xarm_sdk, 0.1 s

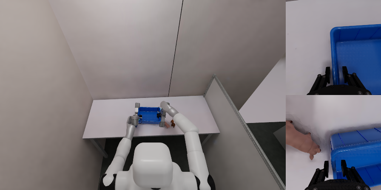R 615 -100 62, 18 13 -98, 7 99 14, 28. L 649 124 57, 67 -6 -74, -8 -100 1, 27. Camera -99 36 1222, 66 3 -75, 1 -100 -3
right.set_servo_cartesian([614.6, -99.7, 61.8, 171.8, 9.8, 174.4])
right.set_gripper_position(325)
left.set_servo_cartesian([649.0, 124.1, 57.5, 179.2, -42.7, -3.9])
left.set_gripper_position(320)

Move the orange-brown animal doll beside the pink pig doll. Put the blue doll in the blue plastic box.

right.set_servo_cartesian([613.1, -101.6, 68.2, 172.0, 9.7, 174.5])
right.set_gripper_position(333)
left.set_servo_cartesian([650.0, 126.0, 65.4, 179.7, -42.9, -4.0])
left.set_gripper_position(330)
